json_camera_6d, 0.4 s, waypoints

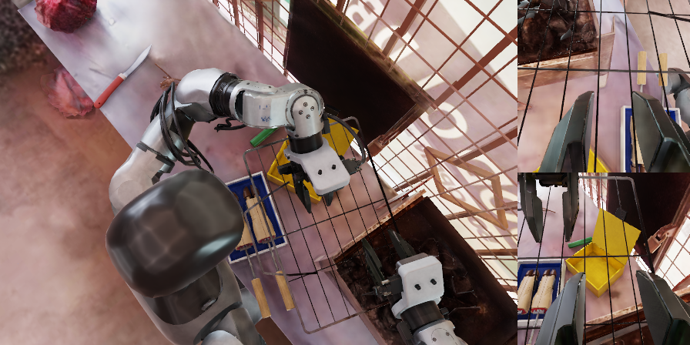R 181 102 562, -28 -75 60, 95 -29 8, 36. L 95 50 606, 22 85 47, -94 32 -12, 27. Camera 867, 0 -25 -97
{"right": {"position": [0.181, 0.102, 0.562], "rotation": [-0.110, -0.597, -0.795, 0.954, -0.288, 0.085], "gripper": 0.036}, "left": {"position": [0.095, 0.050, 0.606], "rotation": [0.255, 0.419, -0.872, -0.941, 0.316, -0.123], "gripper": 0.027}}

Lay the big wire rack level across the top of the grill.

{"right": {"position": [0.181, 0.102, 0.562], "rotation": [-0.110, -0.597, -0.795, 0.954, -0.289, 0.085], "gripper": 0.036}, "left": {"position": [0.110, 0.059, 0.591], "rotation": [0.238, 0.463, -0.854, -0.945, 0.315, -0.092], "gripper": 0.000}}
